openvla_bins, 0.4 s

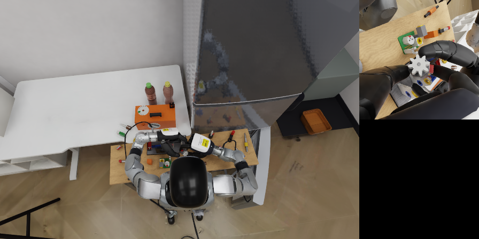R 20 169 1025, -74 40 54, -66 -58 -48, 30, tips -19 99 188, -19 143 196, -18 101 111, -38 101 107, -57 105 101. L 17 167 1025, 64 77 0, 77 -63 12, 45, tips 10 89 194, 12 151 197, 12 102 112, 31 108 109, 50 113 101. Camera 1120, -1 -46 -89

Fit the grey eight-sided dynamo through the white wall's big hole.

128 128 128 128 128 128 0 128 128 128 128 128 128 128 128 128 128 128 128 128 128 128 128 128 128 128 128 128 0 128 135 125 128 122 126 128 128 128 128 128 128 128 128 128
